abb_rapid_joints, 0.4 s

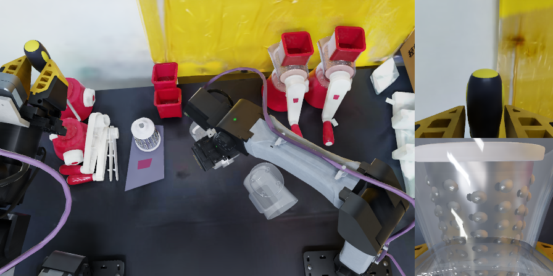R joints 47 108 88 -61 2 19, 268 -26 119, 14 9 -99, 48 -88 -2, 73. L joints -14 48 66 -10 0 0, 287 240 490, 96 -23 14, -23 -97 0, 27. Camera 9 15 969, 32 -1 -95, -4 -100 0
T_ROB_R: MoveAbsJ [47.5,107.7,88.0,-60.9,2.4,18.8], vmax, fine, tool0;
T_ROB_R: g_MoveTo 73.1;
T_ROB_L: MoveAbsJ [-13.6,48.0,65.6,-9.8,0.0,0.1], vmax, fine, tool0;
T_ROB_L: g_MoveTo 27.4;

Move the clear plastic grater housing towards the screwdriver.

T_ROB_R: MoveAbsJ [60.1,103.0,87.9,-66.5,8.0,47.9], vmax, fine, tool0;
T_ROB_R: g_MoveTo 32.7;
T_ROB_L: g_MoveTo 0.0;
